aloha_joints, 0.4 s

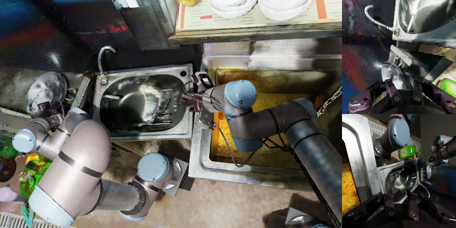R joints 130 -91 112 -139 -58 43, 251 259 208, -3 66 -75, -9 75 66, 50. L joints 174 -85 126 -169 -116 -53, 46 864 127, 50 52 -69, -58 -40 -71, 55. Camera 0 1 1023, 23 33 -91, 41 -89 -22
[3.035, -1.490, 2.199, -2.958, -2.033, -0.925, 0.63, 2.261, -1.584, 1.960, -2.429, -1.009, 0.744, 0.57]

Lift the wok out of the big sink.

[3.049, -1.435, 2.173, -2.993, -2.008, -1.021, 0.62, 2.284, -1.515, 1.914, -2.475, -0.986, 0.777, 0.58]
